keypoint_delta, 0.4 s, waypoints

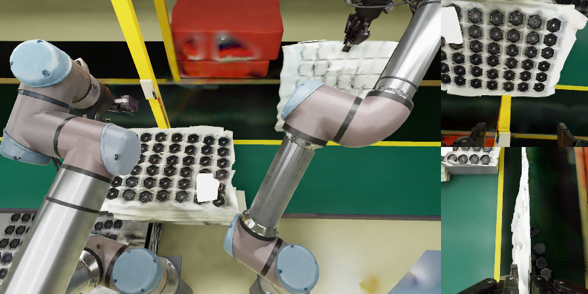R 424 530 779, -17 98 -4, 2 5 100, 13. L -296 522 481, -2 88 48, -100 -1 -2, 87. Camera 953, -1 82 57, 100 1 0

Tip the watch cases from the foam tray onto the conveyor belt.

R503500485500501519499499493
